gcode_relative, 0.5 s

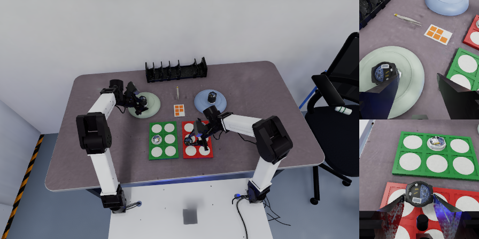R 274 -40 56, -4 70 -71, 100 7 0, 46. L 479 198 107, 34 -59 -73, -86 -51 1, 61. Camera -169 34 919, 55 -2 -83, -6 -100 -1

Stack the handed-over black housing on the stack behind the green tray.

T1 G91 G1 X43.1 Y13.4 Z16.4 A-0.1 B0.2 C0.3 S33.4
T2 G91 G1 X-48.9 Y-52.0 Z1.9 A-0.6 B0.1 C-11.1 S61.4
